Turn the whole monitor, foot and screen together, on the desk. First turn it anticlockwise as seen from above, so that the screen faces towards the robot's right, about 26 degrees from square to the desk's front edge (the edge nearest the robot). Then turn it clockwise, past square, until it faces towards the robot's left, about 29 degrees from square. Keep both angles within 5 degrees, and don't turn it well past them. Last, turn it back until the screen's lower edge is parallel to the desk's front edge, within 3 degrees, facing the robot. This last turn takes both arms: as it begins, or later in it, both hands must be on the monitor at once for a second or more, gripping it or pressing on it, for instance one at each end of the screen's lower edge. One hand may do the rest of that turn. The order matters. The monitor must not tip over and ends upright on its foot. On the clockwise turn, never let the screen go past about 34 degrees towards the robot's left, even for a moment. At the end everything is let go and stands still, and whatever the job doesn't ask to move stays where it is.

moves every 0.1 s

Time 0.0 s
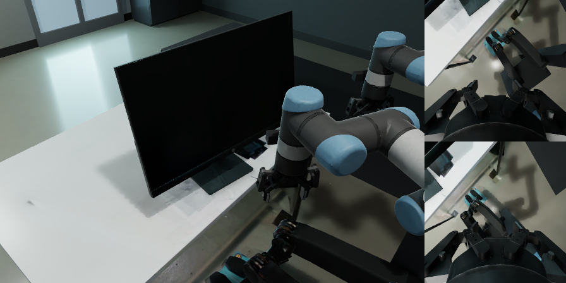C537 R626666493501600499599499510085 L542662404501600502600499509085

R498502508500498502469 L490503501501501499469
R497504515501496503469 L479505502503501499469
R493509535502490508469 L453512506506503497469
R489514551503484511490 L429518509509504496490
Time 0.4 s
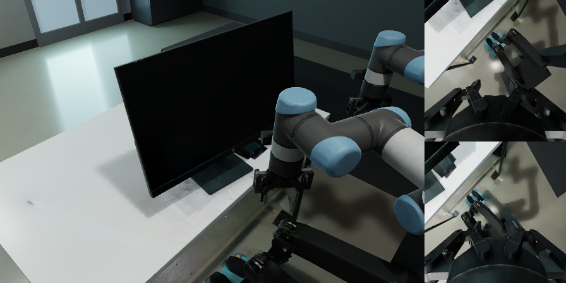C537 R626667497498600500599502514066 L537663405502600504600498508065

R484521572505477517481 L400526513514506494482
R480526587506471521495 L378532516517508493500
R476531599507465526500 L360538519521510491500
R473535607508461529500 L348542521524511490500
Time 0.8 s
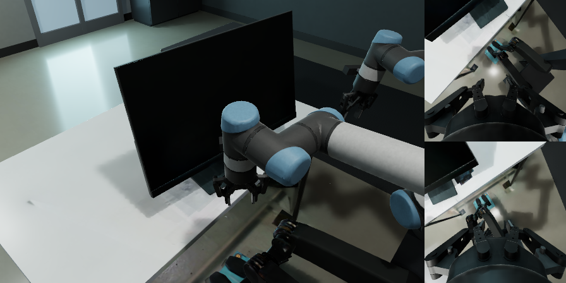C537 R621672516482598502592517536054 L511669410509598517600491501054

R470537608510456532500 L345546523527513489500
R468538608511453535500 L346548524529513488500
R466538600512451537500 L356549526531514488500
R465537593512449539500 L367549528532514487500
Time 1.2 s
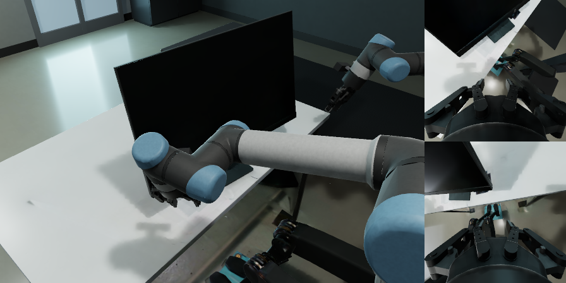C537 R614680539458591498569533564054 L479678416520592534598483489054

R464536579512449539500 L385547530532514487500
R464534567512449540500 L402544531532514487500
R464532551511451539500 L423541531531514487500
R465530538511452538500 L441537531530514487500
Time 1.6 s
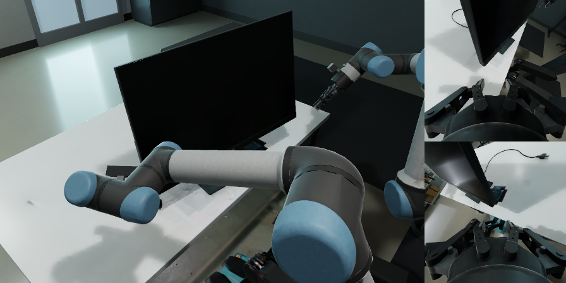C537 R604689559434572480516540590054 L450690425536575555593478470054

R467527524510456535500 L460533529528513488500
R469525513509459533500 L474529528526512488500
R473521504508464529500 L487524525522510490500
R475518497506468525500 L496521522520509491500
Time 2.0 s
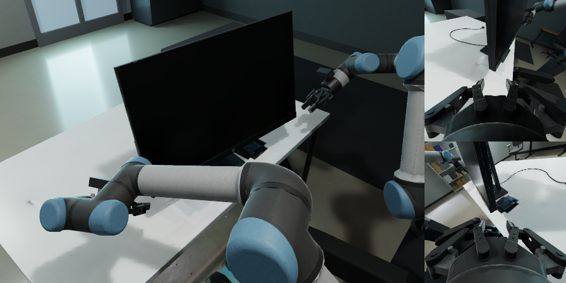C537 R597695563427555460474531591054 L443696432549558565586477455054

R481514494505475519500 L501516517515506493500
R485511493503481515500 L504513513512505494500
R490507494502488510500 L503509508507503496500
R493505496501492506500 L503507505504502497500
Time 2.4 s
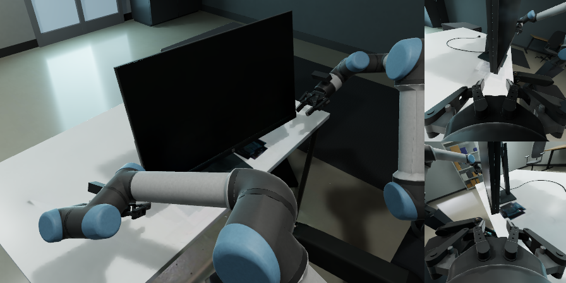C537 R593697562428547449454523586054 L443699436555548569583479449054

R496503497500496503500 L502505502502501498500
R497502498 L502504501
R498502498 L501503501
R499502498 L501503500
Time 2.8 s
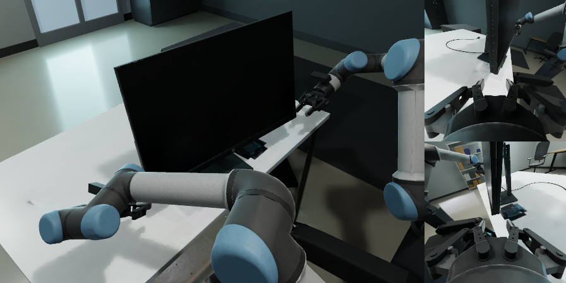C537 R592697562428546447452522585054 L443699436555547569583479448054

R499502498 L501503500
R499502498 L501503500
R499502498 L501503500
R499502499 L501503500
L501503500
L501502500
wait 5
R496500497 L503501504
R492500495 L507501507
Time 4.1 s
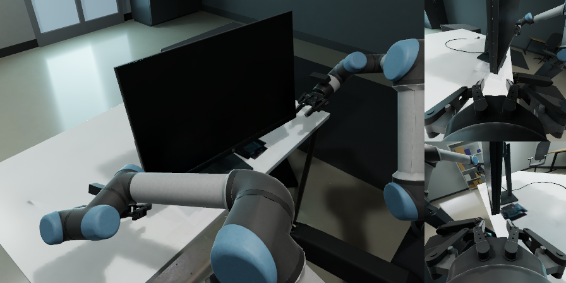C537 R592698561429545447451522584054 L444700436556546569582478448054

R484500489 L512502515
R477500485 L517501521
R469500481 L521499527
R463501479 L523497530
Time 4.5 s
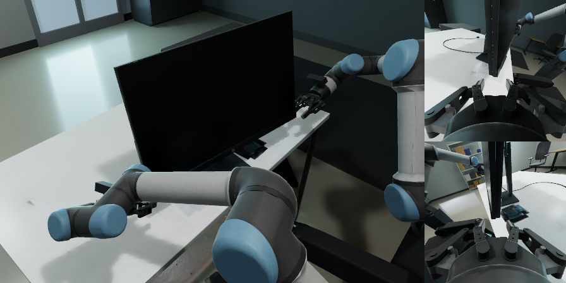C537 R588698559429545447451523584054 L447702440556546569582477448054

R461501482 L523496528
R461502484 L523494525
R468501488 L518494520
R475501490 L515494515
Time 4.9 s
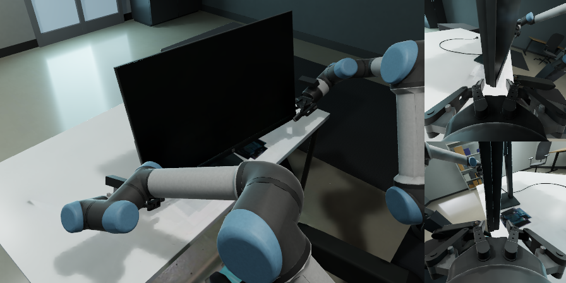C537 R578699555429546447451522584054 L453702447556546569582477448054

R483499496 L511493509
R488498500500499500500 L509493503500499501500
R491497505500497500500 L509491499500497501500
R492495509500496500500 L510490496500496501500
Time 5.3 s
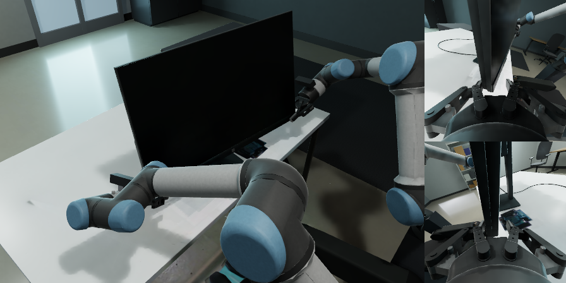C537 R575699554429546446451523584054 L455702448556546569583477449054

R490493513500495500500 L512489494500495500500
R489492515500494500500 L514488492501494500500
R487491518500493500500 L516487490501493501500
R486491521500492501500 L518486489501492501500
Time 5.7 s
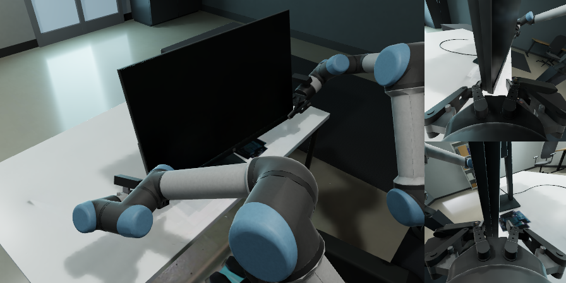C537 R572697558432546443447523581054 L459700447553546571585477452054

R484491522501492501500 L520486487501491501500
R483491524501491501500 L522486487500490501500
R482492524501491500500 L523487486500490501500
R482492524500491500500 L524487486500490501500
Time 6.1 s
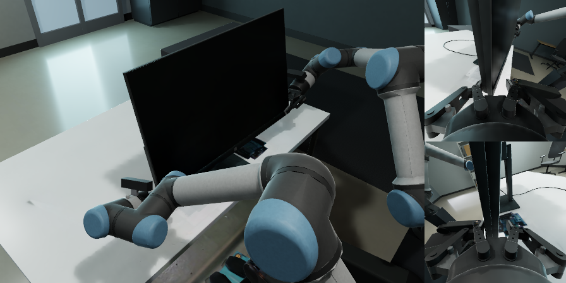C537 R569695563436546438441522577054 L464699444547546575588477459054

R481493523500491500500 L525488486501490501500
R481493523500492500500 L525488487501490501500
R481494522501493500500 L525489487501490501500
R480494522501494500500 L525489488501490501500
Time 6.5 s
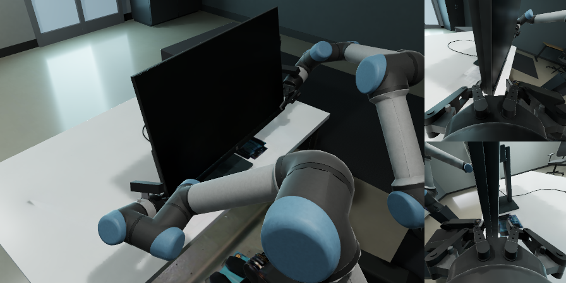C537 R565694569441546434436522573054 L470697441541546579591477466054

R480495522502497499500 L526489488500489500500
R480495522 L526489489500489500500
R480495522502500499500 L527490490500489500500
R480495522502502499500 L527490491500490501500
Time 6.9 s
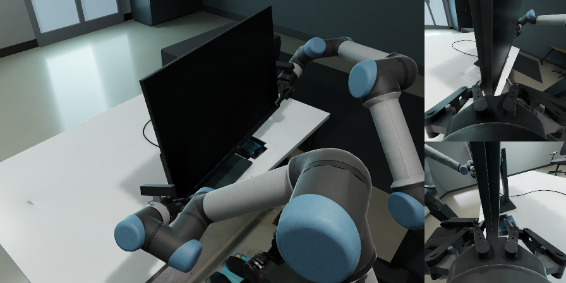C537 R560692574442547433434522572054 L476696438534547582594477475054

R480495521503503499500 L528490491501490501500
R479495521503504499500 L528491492501490501500
R478495521503504499500 L528490492501490501500
R478495521503505499500 L528491493500490501500
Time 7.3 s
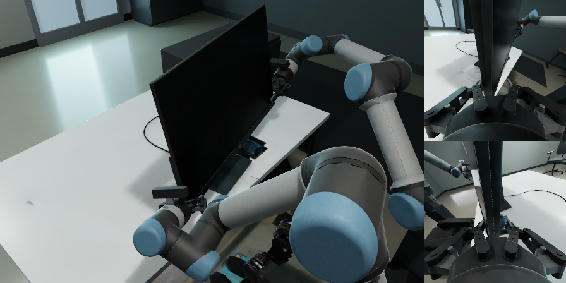C537 R556691579441549436436521574054 L482694436527546584596477482054

R477495520503505499500 L528491494500490501500
R477495520503505499500 L528491494500490501500
R476495519503505499500 L528491495501490501500
R476494518503505499500 L529491495501490500500
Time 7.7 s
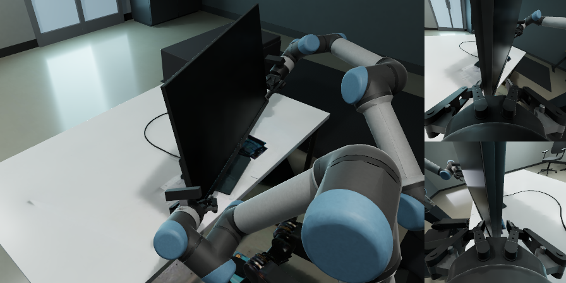C537 R552690584440551439439520577054 L488694435520547586597478489054

R475493518503505499500 L528491496501490500500
R475492517504505499500 L529491496501490500500
R475492516503504500500 L527491497501490501500
R477492514503504500500 L525491498500491501500
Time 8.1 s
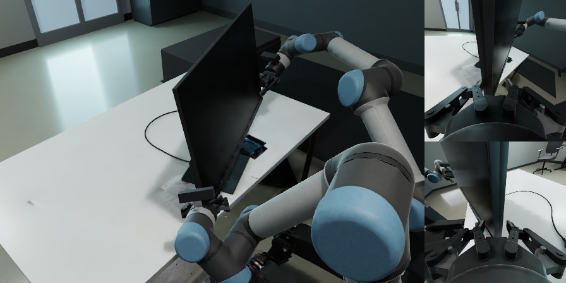C537 R546688588438554443443518580054 L495692434512547588597477498054

R479493512503503500500 L522492498500492501500
R481493510502503500500 L519493499500493501500
R485495507502503500500 L515493499501495501500
R488496505 L512494500501496501500
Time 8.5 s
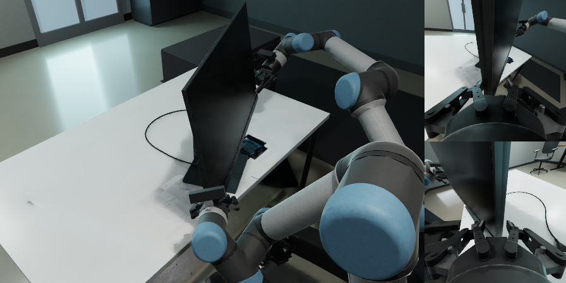C537 R542687591437555446445517582054 L500692433507547588597478504054

R491498503 L508494500
R493498502 L505495500
R495499501 L503495500
R496499500 L502496500
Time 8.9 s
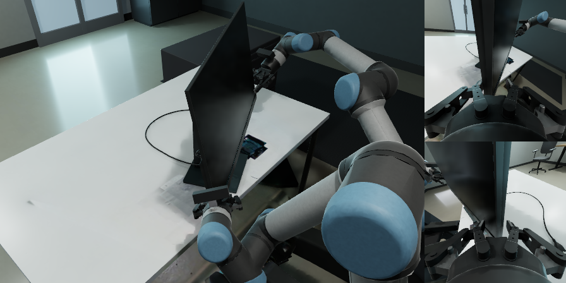C537 R540686592436556447446516582054 L501691433505547588597478506054

R497500500 L501496500
R497500499 L501496500
R497500499 L501496500
R497500499 L501496500
R497500499 L501496500
R497500499 L501496500
R497500499 L501496500
R497500499 L500497500
R498500499 L500497500
R498500499 L500497500
R498500499 L500497500
R498500499 L500497500
R498500499 L500497500
R498500499 L500498500
R498500499 L500498500
R498500499 L500498500
R498500499 L500498500
R498500499 L500498500
R502507499500499502500 L498505503501502502500
R507513499500498504500 L495513505502505504500
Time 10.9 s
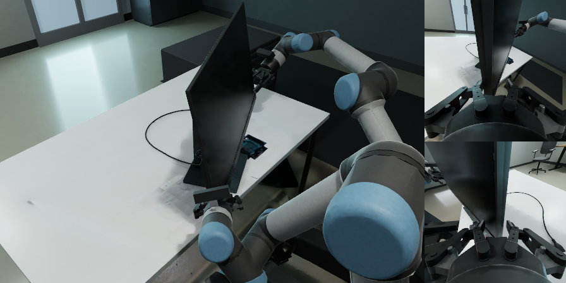C537 R540687592436555447446516582054 L502691433505547588597478506054

R507528495500496504500 L498524506503510503500
R508540493500494503500 L501534506504514502500
R507536493499493500500 L500532505503513499500
R507531495499493498500 L498528504502510497500
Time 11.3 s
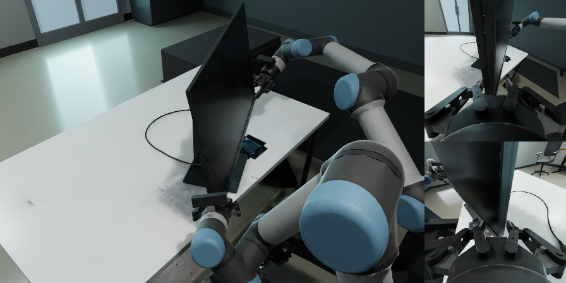C537 R541694590437554444442515580054 L502697435513544589598480496054

R508521496499495497500 L497520503501506497500
R509513496499498498500 L497512502501503498500
R510506495 L494506501501503499500
R510502495 L491501501
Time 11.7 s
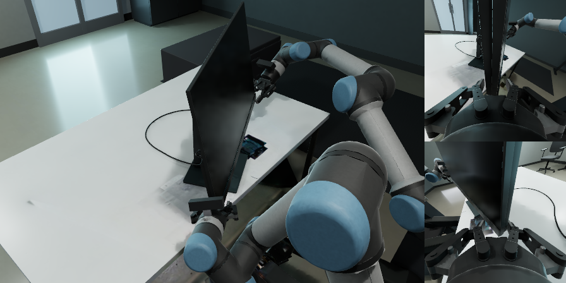C537 R543699589440554442440517578054 L502701435518543588597478491054

R512497495 L487498501500504500500
R514494494499500500500 L484496501500504500500
R517492492498499500500 L481495501500505500500
R520491490498498500500 L478493501500506500500
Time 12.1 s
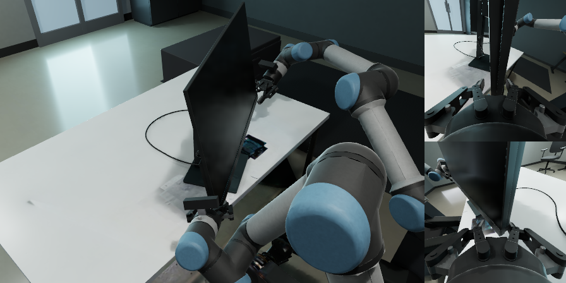C537 R545698588439554441440517578054 L499700436521543588597478488054

R522489488497497500500 L475492502500507500500
R525488486497496500500 L472491503500508500500
R526488484497496500500 L470490503500509500500
R527488483497496500500 L468490504500510500500
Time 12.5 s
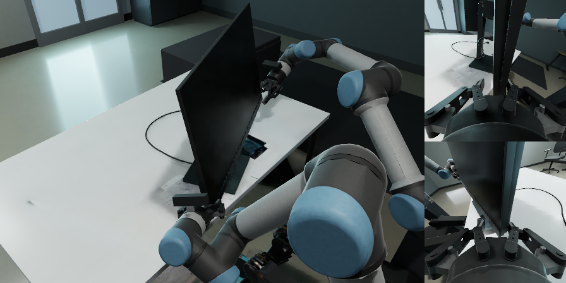C537 R550697585441552438437519576054 L493699436527543586596477482054

R528488482497496501500 L468490505500510500500
R528488481497496501500 L468491505500510500500
R528489480498498501500 L468492506500510500500
R527489480 L468493506500510501500
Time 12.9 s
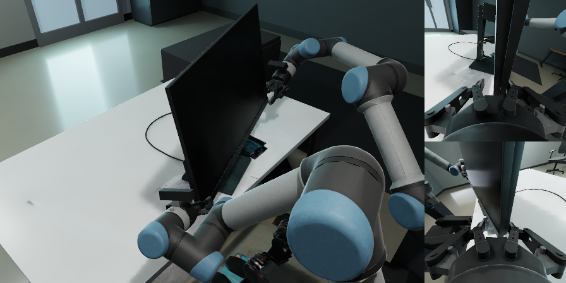C537 R556695580443550435435520573054 L487697438534543583594477473054

R526490479498501501500 L468494507501510501500
R526490479499503500500 L468495508501510501500
R525491479499505500500 L469495508501510500500
R524491479500507500500 L469495509500510500500
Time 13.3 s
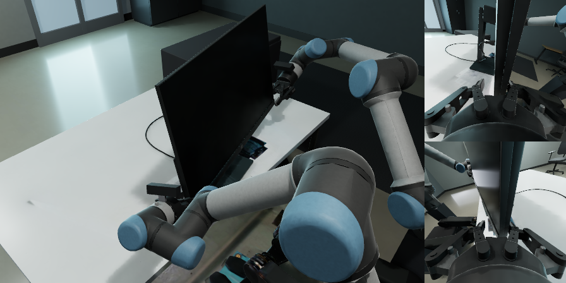C537 R562694575441549435436521574054 L480695440541543580591478465054

R524491479500508500500 L470495510500510500500
R523491478500509500500 L470496510500510500500
R523491478500510500500 L470496511500510500500
R522491477500510500500 L470496511500510500500
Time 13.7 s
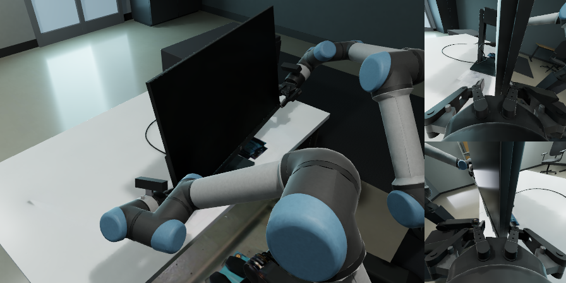C537 R567692570437549440441521578054 L473694442548543576588477458054

R521492477500510500500 L471496512500510500500
R521492477500510500500 L471497512500510500500
R520492477500511500500 L472497513500510500500
R520492476500511500500 L472497513500510500500
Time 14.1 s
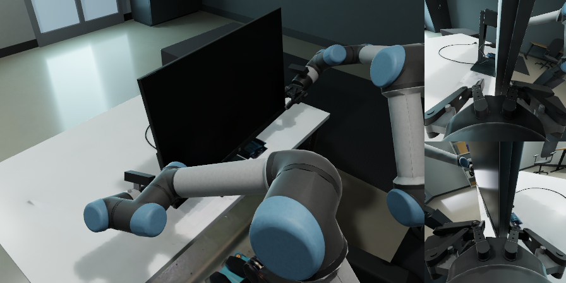C537 R571691565432548445448521583054 L467693445554543572584477451054

R519492476500511500500 L473497514500510500500
R519493475500511500500 L473497515500510500500
R518493475500511500500 L474497516500510500500
R517493475500510500500 L474497517500510501500
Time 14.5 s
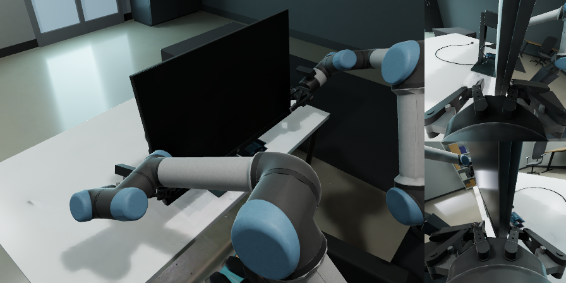C537 R575690559428548451455521587054 L460692449560543567579477444054

R517493474501510500500 L475497517500509501500
R516493474501510500500 L475497518500508501500
R516493474501511500500 L476497518500507501500
R515493473500511500500 L476497518499505501500
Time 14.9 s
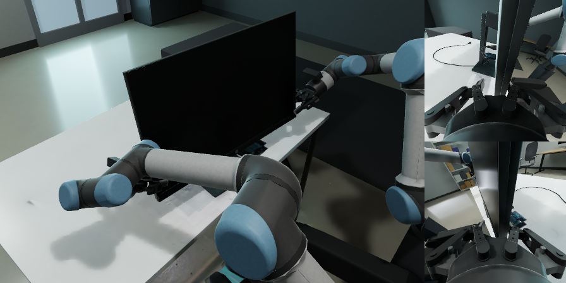C537 R578689553424549457463521590054 L455690453564543563576478439054

R515493473500511500500 L476497518499503501500
R514493473500511500500 L476498518
R513494473500511500500 L476498519498500502500
R513494472500511500500 L476498519498498502500
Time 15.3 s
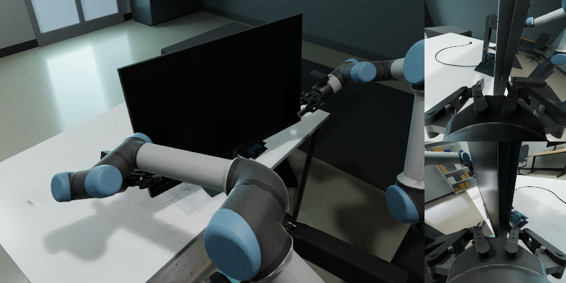C537 R581688547421549463470521593054 L450689456565544562575478437054

R512494472500511500500 L477498520498497503500
R512494472500510500500 L477498520498496503500
R511494471500510500500 L478498521498496503500
R510494471500510500500 L478498521498496503500
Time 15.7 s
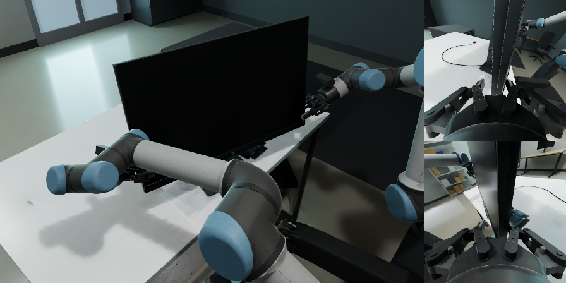C537 R584687540418549471479521595054 L444688461562547563577478440054

R510494471500511500500 L478497521498496503500
R509494471500511500500 L478497522499496503500
R508494471500511500500 L479496523499495503500
R508495471500510500500 L480494523499495503500
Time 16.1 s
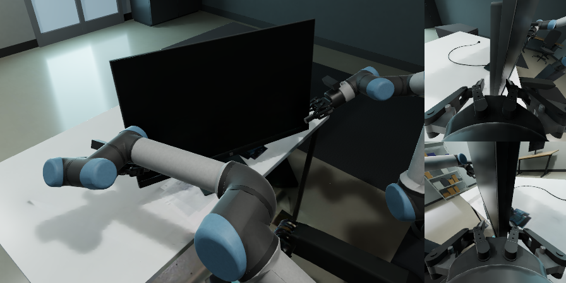C537 R586685533415549478487521597054 L439687466559550564580479443054

R507495473500510500500 L482494522499496503500
R506495475500509500500 L483494521499496503500
R505496478500508500500 L486495519499497502500
R504496481500507500500 L488496517499497502500
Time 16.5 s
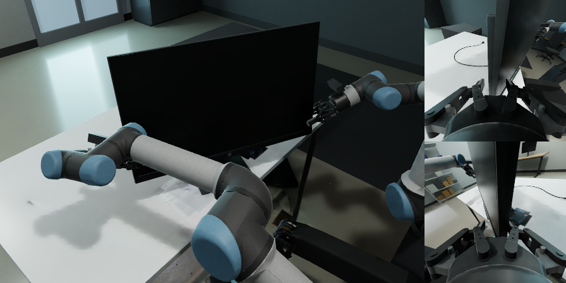C537 R587684528414549484493521598054 L435685470555551566582481446054

R503497485500506500500 L490498514
R503498488500504500500 L492499511
R502498492500503500500 L495501508
R502499495 L497501505
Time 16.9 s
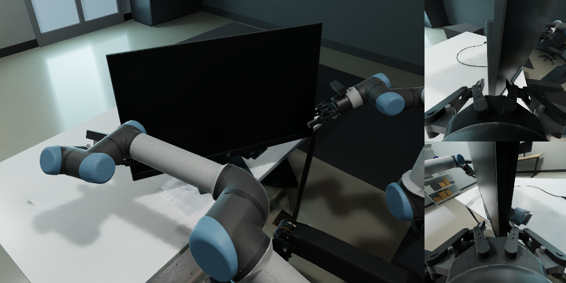C537 R587684524414549487498521598054 L433684473554552566583481448054

R502499497 L498502504
R501499498 L499502503
R501499499 L499502502
L499502502
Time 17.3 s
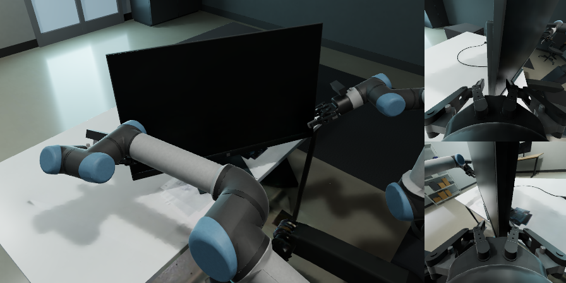C537 R588684524414549488498521598054 L433684473553552566583481448054

L500503502
L500503502
L500502502
L500502502
L500502502
L500503502
L500503502
L500503502
L500503502
R498510503503497502500 L502511495503501501500
R496520507506494504500 L504520489507502502500
R497537504506489504500 L508540488507505501500
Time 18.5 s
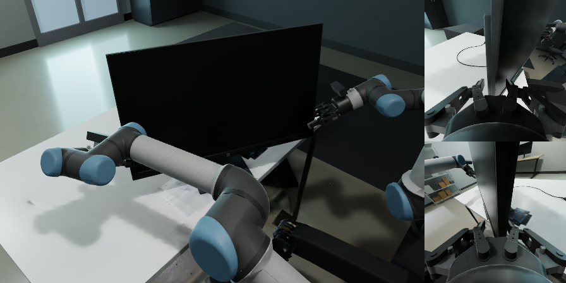C537 R587685524413548488496519598054 L433686473554551567583483447054

R497551500504486504500 L511556489506508501500
R498548496499487502500 L509551489501511499500
R499541494494489501500 L507542489496512497500
R499527495494493500500 L506529489495509497500
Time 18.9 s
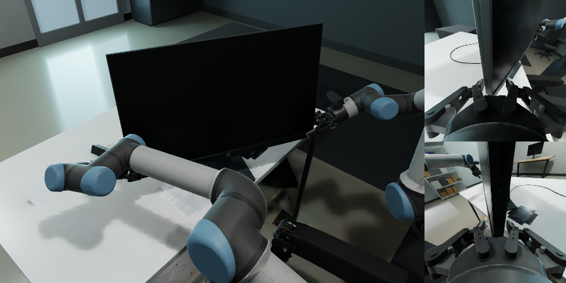C537 R587696524414546479486518597054 L436697470559550564578484440054

R499517497495495500500 L505518489495505498500
R499509499497497499500 L505510489497501498500
R499505500 L505506489
R498501504 L506503489
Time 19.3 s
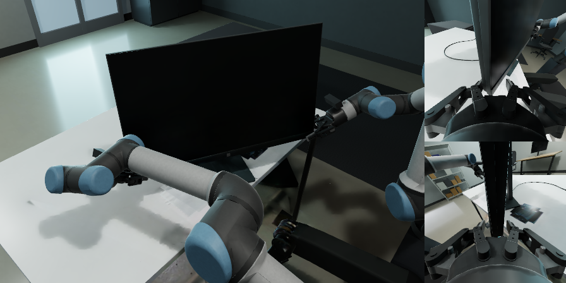C537 R587699523414546475484521596054 L437700469561550561576481438054

R498499507499497500500 L506501488
R497497511500496500500 L507500486
R497496513500495500500 L507498485
R496495517500494500500 L509496483500501498500
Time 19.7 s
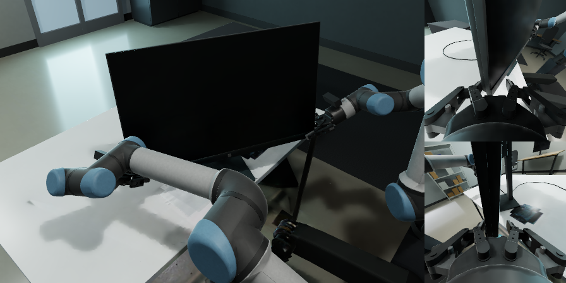C537 R587698525415546473481522596054 L439700466561550561577480439054

R496494520500493500500 L510495482
R495493523500492500500 L512493480501502498500
R494492526500492500500 L515492478501503498500
R492492528500491500500 L517491477501503498500
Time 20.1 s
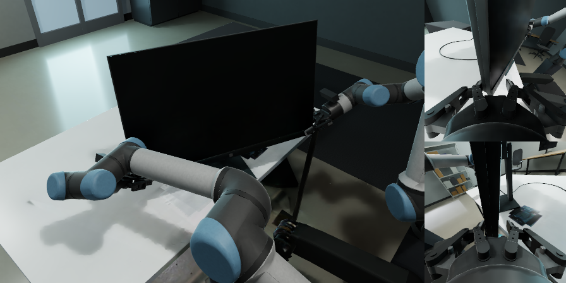C537 R586696530417546468476522594054 L442699462563549560575479438054

R491492530500490500500 L518490476501503498500
R490493530500490500500 L519490476501501498500
R490494530500490500500 L519490476501499498500
R489494530500490500500 L519491477501497498500
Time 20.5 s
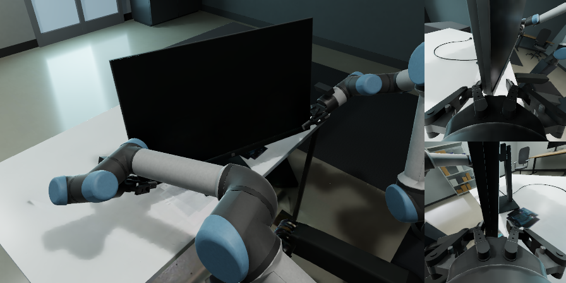C537 R584694537420546461468522592054 L446697457565547560574478436054

R489495530500490500500 L520491478501495499500
R488495529500489500500 L520492478501494499500
R488495529500489500500 L520492479500492500500
R487495528501490500500 L520492480500492500500
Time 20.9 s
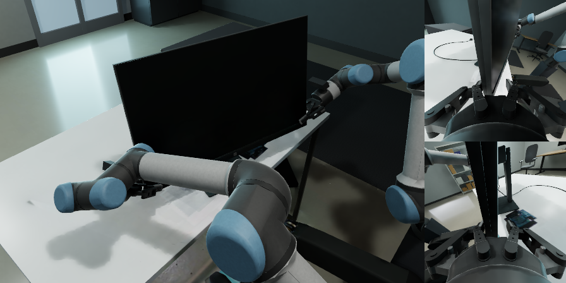C537 R581693543423546455461522589054 L451696452563546563577478440054

R487495527501490500500 L519493481500491500500
R488496524501491500500 L518493483500492500500
R488496522500492501500 L516494484500492500500
R489497519500493501500 L514494487500493500500
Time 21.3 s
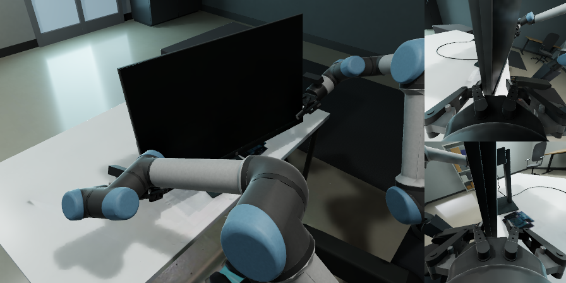C537 R579691549427546450454522586054 L455695448558546567580478445054

R490498516500494501500 L511495488500494500500
R492499513500495500500 L510495490500495500500
R492499512500495500500 L509496491500496501500
R493499511500496500500 L508496492500496501500
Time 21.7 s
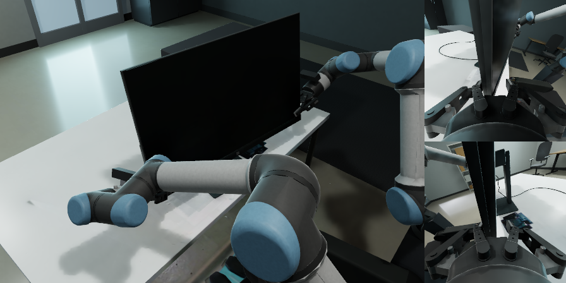C537 R577691552429546446451522584054 L458694446556546569583478448054

R492499511500496500500 L508496492500496501500
R492499511500496500500 L508496492500496500500
R492499511500496500500 L508496492500496500500
R492499511500496500500 L507496492500496500500
